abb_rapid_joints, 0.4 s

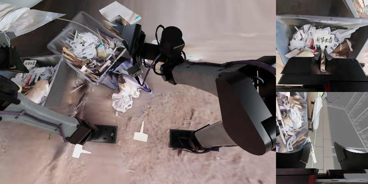R joints 29 101 46 56 -51 -99, 359 90 221, 18 98 2, -18 1 98, 87. L joints 54 117 108 -69 13 47, 259 559 123, 30 3 -95, 9 -100 0, 9. Camera 40 -7 573, 29 7 -95, 6 -100 -5
T_ROB_R: MoveAbsJ [28.6,100.7,46.4,56.0,-51.1,-98.9], vmax, fine, tool0;
T_ROB_R: g_MoveTo 86.5;
T_ROB_L: MoveAbsJ [53.9,117.2,108.1,-68.9,13.1,47.2], vmax, fine, tool0;
T_ROB_L: g_MoveTo 8.5;

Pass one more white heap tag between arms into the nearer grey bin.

T_ROB_R: MoveAbsJ [28.1,100.2,45.1,57.6,-52.4,-97.8], vmax, fine, tool0;
T_ROB_R: g_MoveTo 87.0;
T_ROB_L: MoveAbsJ [56.9,120.3,102.3,-60.4,12.6,45.5], vmax, fine, tool0;
T_ROB_L: g_MoveTo 0.0;
